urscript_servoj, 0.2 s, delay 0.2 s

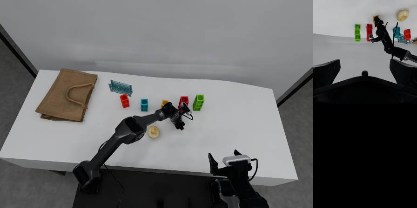R joints 0 1 -29 8 62 -6, 105 -264 342, 85 19 -49, -21 98 1, 100. L joints -46 152 -116 -5 41 15, 382 -116 30, 18 -29 -94, 84 54 0, 52. Camera -121 2 1101, 50 2 -86, 7 -100 2
servoj([0.0076, 0.0117, -0.5076, 0.1447, 1.0860, -0.1064]) # right
rq_move(0) # right
servoj([-0.7995, 2.6442, -2.0174, -0.0869, 0.7133, 0.2678]) # left
rq_move(121) # left

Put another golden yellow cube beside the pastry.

servoj([-0.7927, 2.5033, -2.0063, 0.0271, 0.8184, -0.0742]) # left
rq_move(90) # left
